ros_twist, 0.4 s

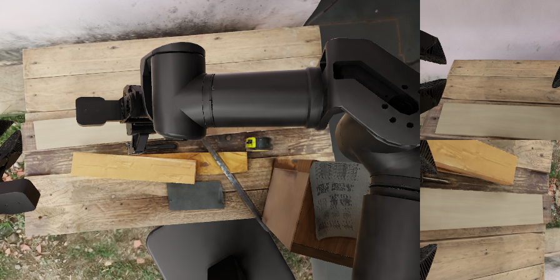R 491 -70 82, 23 44 -87, 91 -42 3, 95. L 567 115 206, 64 -29 -71, -65 29 -70, 24. Camera 305 -210 758, 7 -4 -100, -50 -87 0

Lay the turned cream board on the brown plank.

finished: true
